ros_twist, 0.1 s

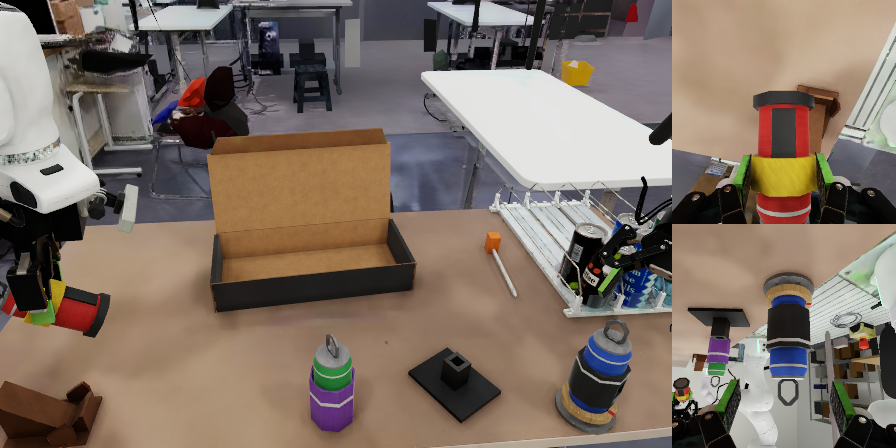R 288 -374 147, -43 66 -62, -84 -54 1, 84. L 339 375 175, 3 14 -99, -97 -23 -7, 58. Camera -149 53 564, 85 -7 -52, -8 -100 0

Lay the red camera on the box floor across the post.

right_twist: {linear: {x: 0.000, y: 0.000, z: 0.000}, angular: {x: 0.00, y: 0.00, z: 0.00}}
right_gripper: {position: 0.084}
left_twist: {linear: {x: 0.046, y: -0.044, z: -0.006}, angular: {x: -0.01, y: -0.03, z: 0.11}}
left_gripper: {position: 0.057}
